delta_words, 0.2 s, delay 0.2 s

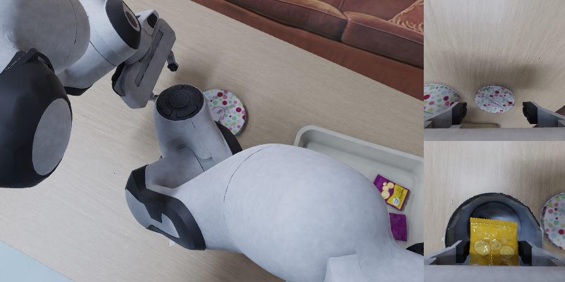R -48 795 303, -1 100 -1, 44 1 90, 65. L -103 778 511, 49 85 -16, 31 0 95, 78. Camera 873, 0 90 43, 100 0 0

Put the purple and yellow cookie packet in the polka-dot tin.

R left 2 away 1 tipaway 1 open 11 L right 0 close 1
